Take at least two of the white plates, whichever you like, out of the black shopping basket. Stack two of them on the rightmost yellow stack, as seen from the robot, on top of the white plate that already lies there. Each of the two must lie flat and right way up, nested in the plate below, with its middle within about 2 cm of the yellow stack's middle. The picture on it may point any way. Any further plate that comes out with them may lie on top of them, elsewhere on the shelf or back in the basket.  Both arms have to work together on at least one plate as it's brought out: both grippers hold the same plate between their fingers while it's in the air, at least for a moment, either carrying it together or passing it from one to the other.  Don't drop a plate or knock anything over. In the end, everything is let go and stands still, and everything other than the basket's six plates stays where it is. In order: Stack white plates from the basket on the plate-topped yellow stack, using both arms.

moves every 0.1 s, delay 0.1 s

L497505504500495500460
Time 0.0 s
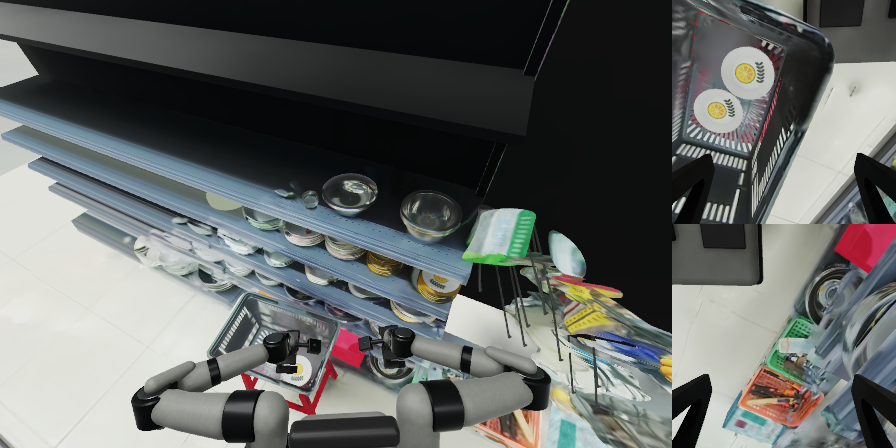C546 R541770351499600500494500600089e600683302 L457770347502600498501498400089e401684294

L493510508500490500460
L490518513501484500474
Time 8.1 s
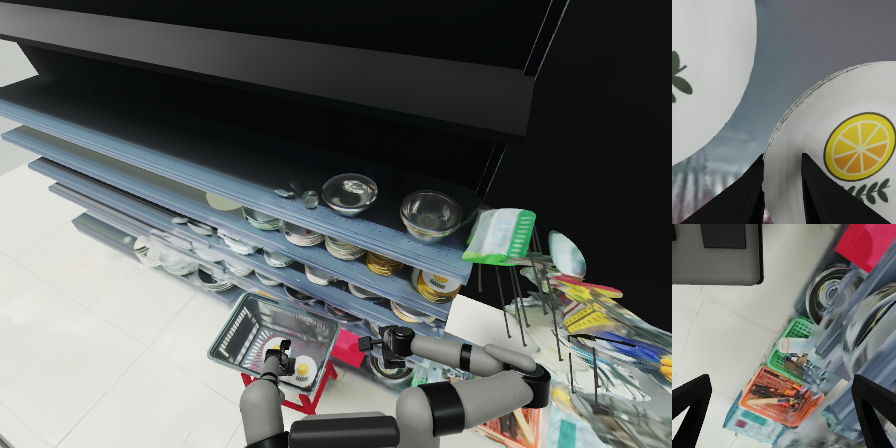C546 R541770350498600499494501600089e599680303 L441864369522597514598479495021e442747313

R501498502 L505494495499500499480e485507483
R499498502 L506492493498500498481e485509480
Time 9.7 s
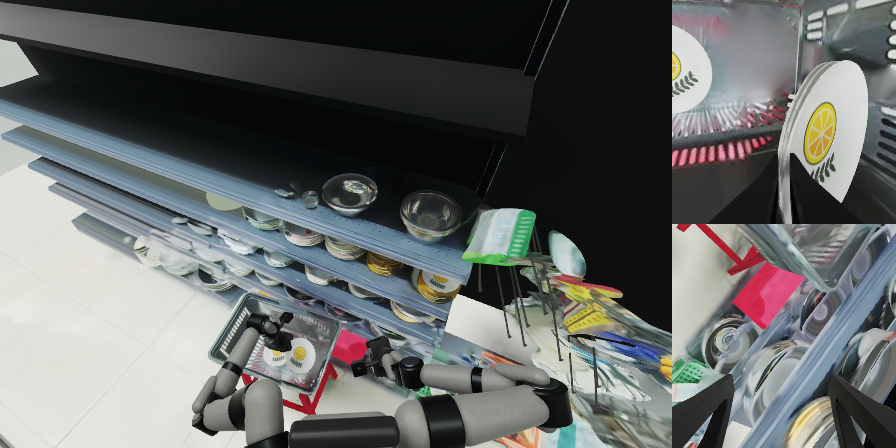C546 R524763350466582547471444577060e599671292 L448803371533594502589470466006e411732301

R486493499518491507500 L504435507499514499494
R485494497517490507500e498504508 L513438505498515497494e494441521
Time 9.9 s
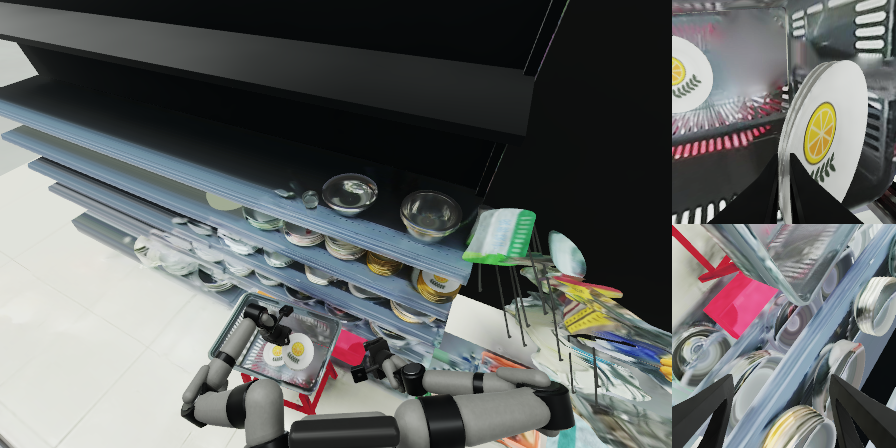C546 R521760350458573555469432567060e599672291 L448791372534594498585469458006e408722304

R484494497517490507500e498506511 L523444504497515495494e502442523
R483492499519489506500 L530443508497514493494
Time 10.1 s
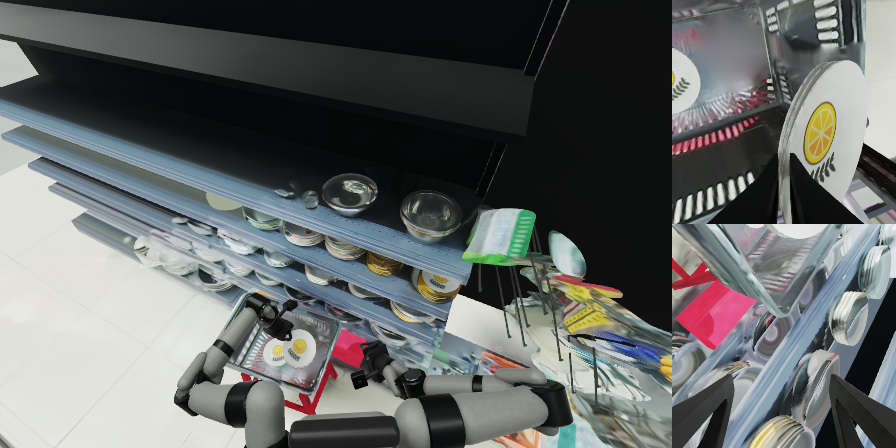C546 R518759349451563559469423556060e599673292 L453781371537593490579464450006e407711308

R482491499518489507500 L537451510496513493495
R484496495516490507500 L550458506494513491495
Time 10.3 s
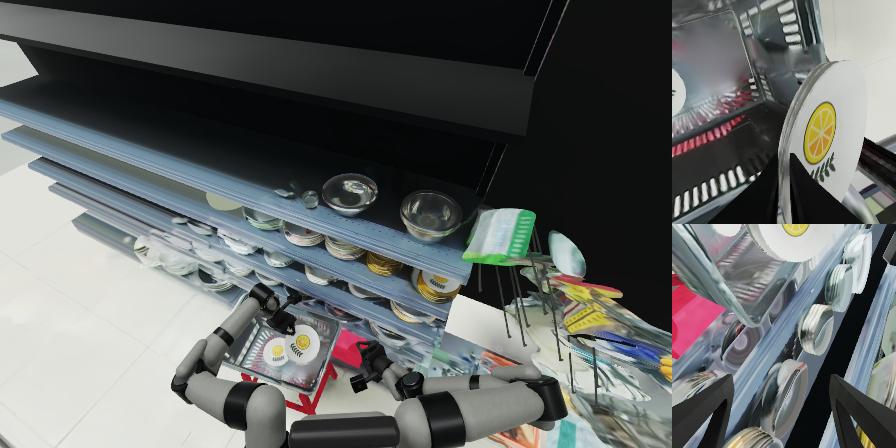C546 R514756349443551564470414542060e599675295 L457771373540590485572459445006e409702313

R486497496513492506500e506523503 L553467500492513491495e530469526
R489497498511494505500 L546471501493511492494e531469523
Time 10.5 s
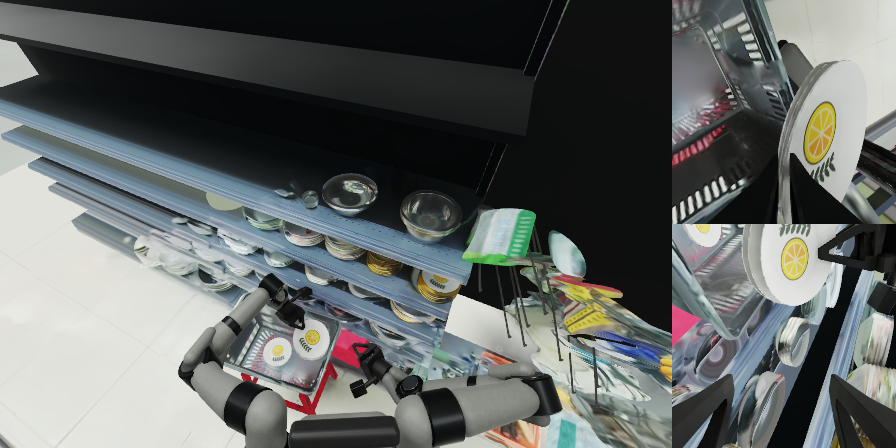C546 R511755348435541564472409530060e599679296 L467765373544586475564451441006e414696318

R495500498507496503500 L535474505496509494495
R495502493503497503500 L529478504498507495495
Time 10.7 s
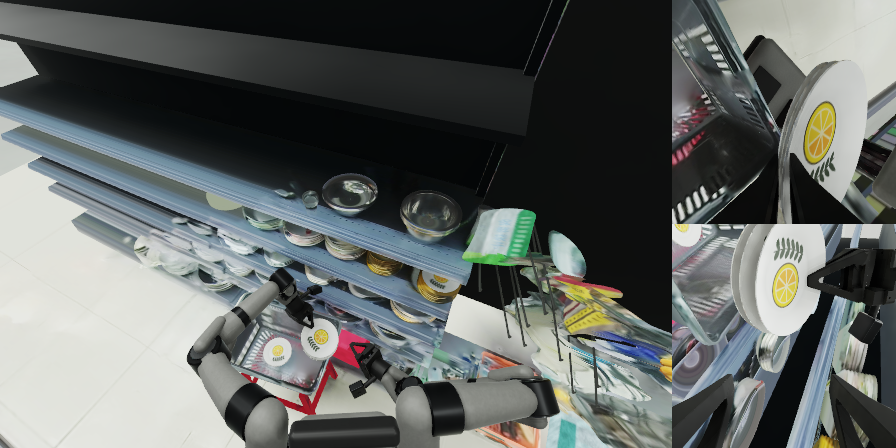C546 R509754349432534565473406521060e601683296 L475760373547582468557444440006e419691322

R497500496 L516489501499504497495
R499499498 L505497500
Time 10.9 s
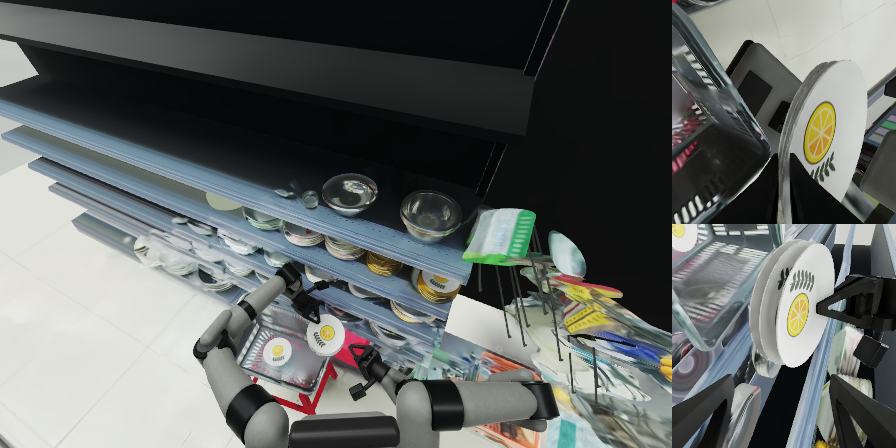C546 R508755348430532564474405518060e601686296 L481756374548581465553442438006e423689325

hold
hold
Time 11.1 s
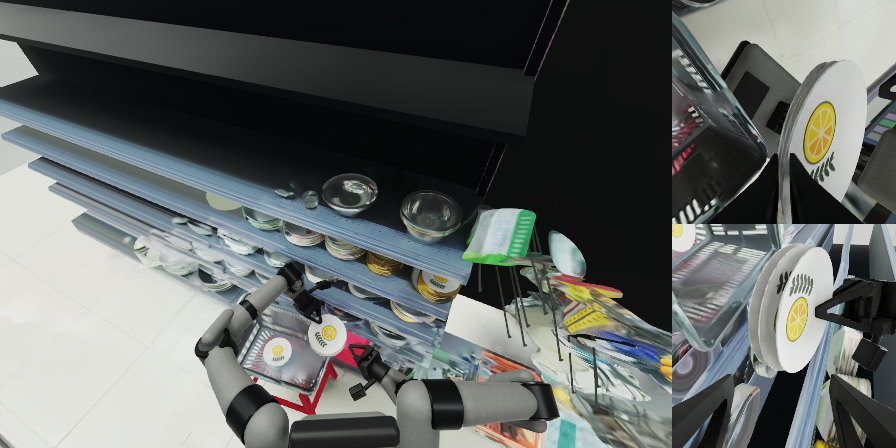C546 R508755348430531564474405518060e602686295 L481756374548580464552441438006e423689325

R499499499 L501498500
R499499499
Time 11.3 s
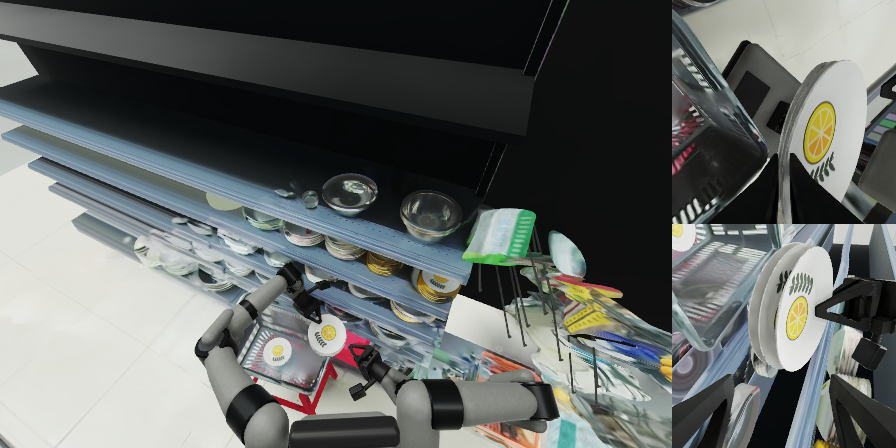C546 R508755348430531564474405518060e602686296 L481756374548580465552441438006e423689325

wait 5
R492509504
R484517508501500501500
R478522512501500502489
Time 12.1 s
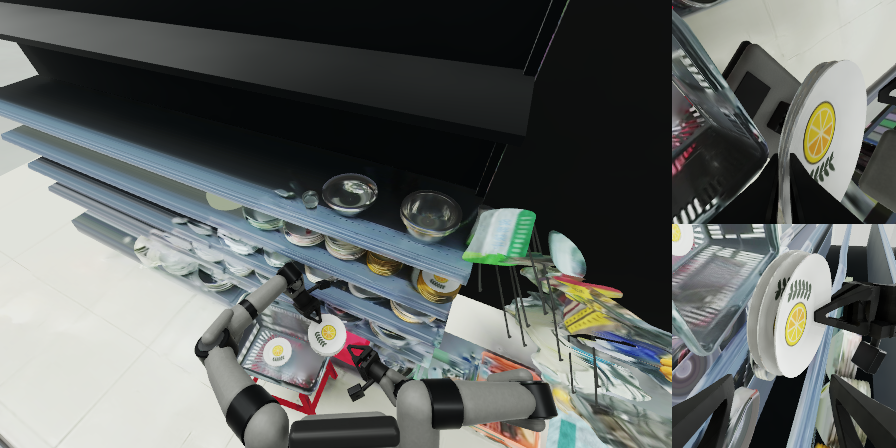C546 R506755348429530564476405518060e601689297 L481756374548580465552442438006e423689325

R480523514500500501489
R480517516500500500494e495535510
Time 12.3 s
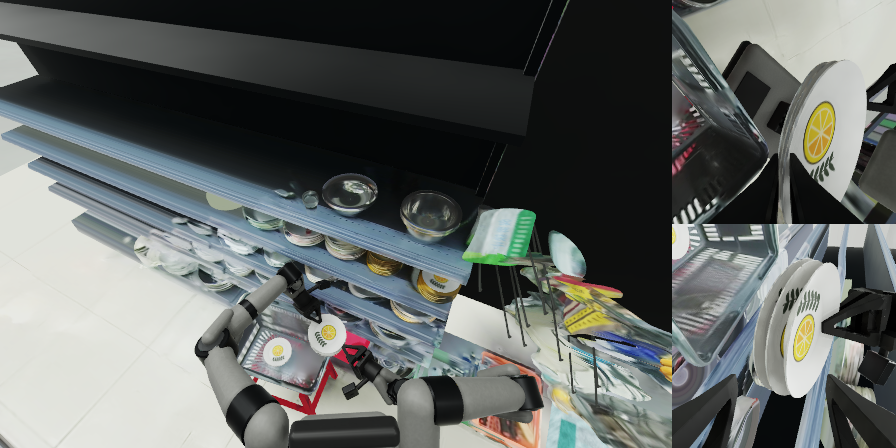C546 R501759351428528564477404517052e599696302 L481756374548580465552442438006e423689325

R483513517e496532505
R491510507498501499460
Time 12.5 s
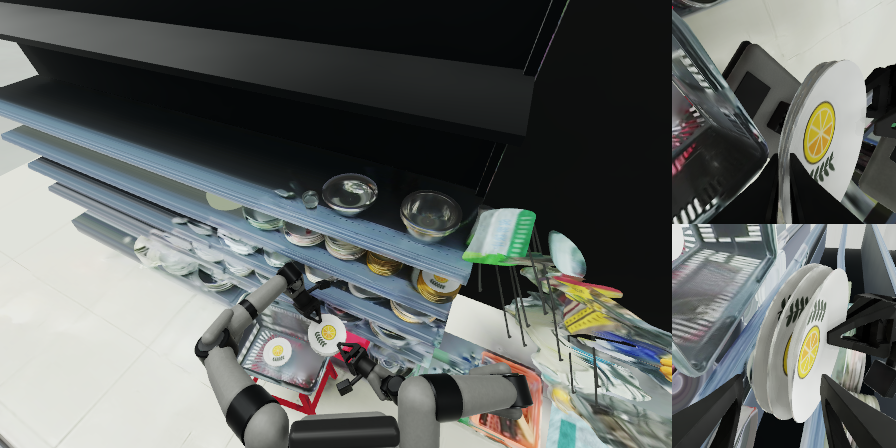C546 R498761355428527564477404515049e598702304 L481756374548580465552442438006e423688325

R496507499498500500460
R500503501500500500466
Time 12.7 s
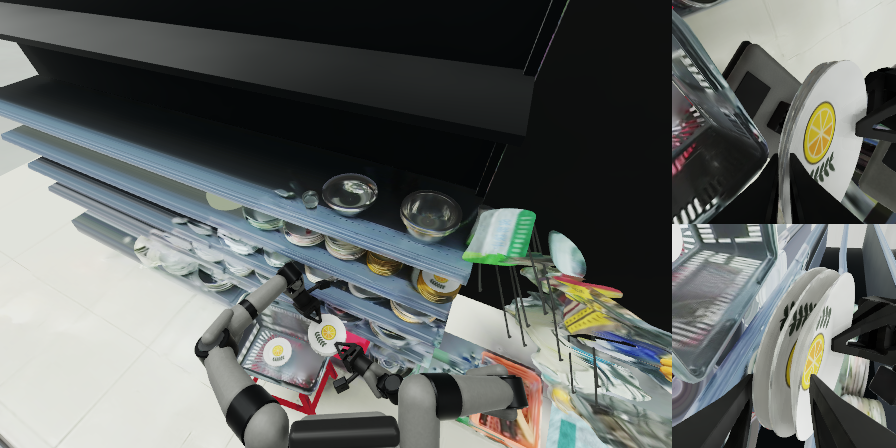C546 R496763355429528564477404517025e598705305 L481756374548580465552442438007e423688325

R500501501500500500485 L499501500500500500493
R500501500500500500490 L500501500500500500492
